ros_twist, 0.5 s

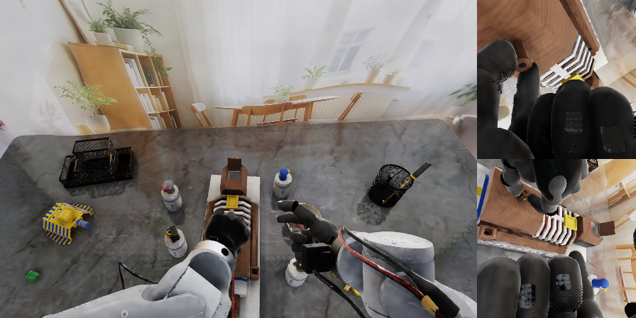R 373 -96 213, 67 74 -1, -15 14 98, 58, tips -34 -114 220, -17 -182 209, -6 -114 116, 1 -118 100, 4 -112 83. L 365 -2 99, -1 -17 -99, 100 -7 0, 13, tips -7 157 191, 0 166 181, -14 134 98, -5 130 90, 3 129 80. Camera 98 -12 714, 66 -1 -75, -1 -100 0

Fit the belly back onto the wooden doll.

right_twist: {linear: {x: 0.000, y: 0.000, z: 0.000}, angular: {x: 0.00, y: 0.00, z: 0.00}}
right_gripper: {position: 0.060}
right_thumb: {thumb_x: 0.000, thumb_y: 0.000, thumb_z: 0.000}
right_index: {index_x: 0.000, index_y: 0.000, index_z: 0.000}
right_middle: {middle_x: 0.000, middle_y: 0.000, middle_z: 0.000}
right_ring: {ring_x: 0.000, ring_y: 0.000, ring_z: 0.000}
right_little: {little_x: 0.000, little_y: 0.000, little_z: 0.000}
left_twist: {linear: {x: 0.005, y: 0.000, z: -0.012}, angular: {x: 0.00, y: 0.00, z: 0.01}}
left_gripper: {position: 0.000}
left_thumb: {thumb_x: 0.000, thumb_y: 0.000, thumb_z: 0.000}
left_index: {index_x: 0.000, index_y: 0.000, index_z: 0.000}
left_middle: {middle_x: 0.000, middle_y: 0.000, middle_z: 0.000}
left_ring: {ring_x: 0.000, ring_y: 0.000, ring_z: 0.000}
left_little: {little_x: 0.000, little_y: 0.000, little_z: 0.000}
